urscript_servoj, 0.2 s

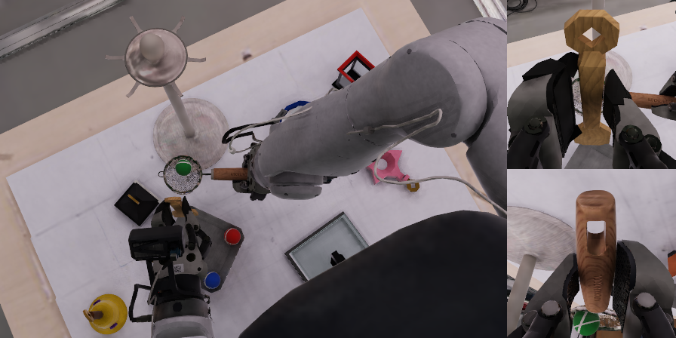R joints 12 -92 -69 -85 -155 -12 -7, 396 -55 81, 23 19 -95, -89 44 -13, 23. L joints 105 -70 -58 -113 83 15 -5, 369 75 237, 91 -34 -25, -35 -94 2, 14. Camera 195 35 1134, 19 -10 -98, -45 -89 0
servoj([0.2069, -1.5998, -1.2006, -1.4897, -2.7028, -0.2056, -0.1286]) # right
rq_move(206) # right
servoj([1.8340, -1.2210, -1.0120, -1.9668, 1.4451, 0.2704, -0.0823]) # left
rq_move(226) # left

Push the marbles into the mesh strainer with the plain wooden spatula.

servoj([0.2574, -1.5623, -1.2152, -1.5850, -2.6527, -0.2395, -0.0790]) # right
rq_move(237) # right
servoj([1.8351, -1.2201, -1.0121, -1.9679, 1.4459, 0.2717, -0.0824]) # left
rq_move(255) # left
